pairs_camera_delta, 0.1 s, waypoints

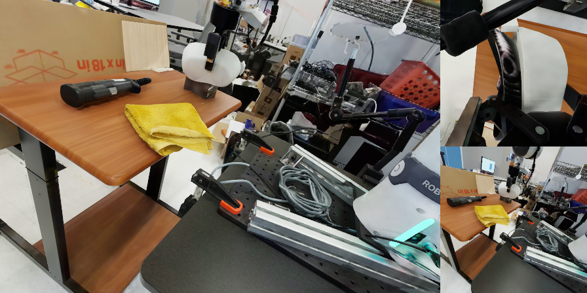R -24 -249 664, -26 72 64, -25 60 -76, 88. Camera 253, 30 -81 -51

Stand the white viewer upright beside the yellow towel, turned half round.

position x=+15 y=-27 z=-25 rotation rx=-0.3 ry=+0.8 rz=+0.1 grip=+1
